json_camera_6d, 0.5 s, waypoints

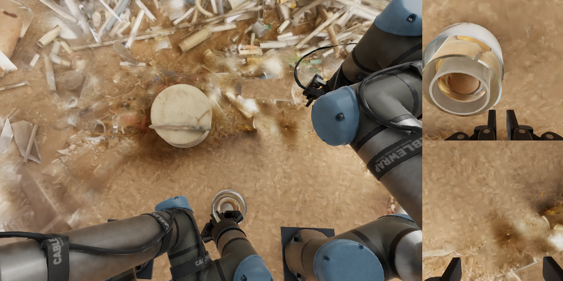R 306 -81 614, 2 35 94, -87 -46 19, 83. L 15 241 713, -21 -5 98, -86 48 -16, 14. Camera 906, -2 -34 -94
{"right": {"position": [0.306, -0.081, 0.614], "rotation": [-0.497, 0.817, -0.291, -0.867, -0.459, 0.193], "gripper": 0.083}, "left": {"position": [0.015, 0.241, 0.713], "rotation": [0.465, 0.875, 0.138, -0.861, 0.482, -0.159], "gripper": 0.014}}

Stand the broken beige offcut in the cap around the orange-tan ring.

{"right": {"position": [0.306, -0.081, 0.614], "rotation": [-0.498, 0.817, -0.291, -0.867, -0.460, 0.193], "gripper": 0.083}, "left": {"position": [0.017, 0.220, 0.653], "rotation": [0.466, 0.874, 0.138, -0.862, 0.484, -0.153], "gripper": 0.014}}
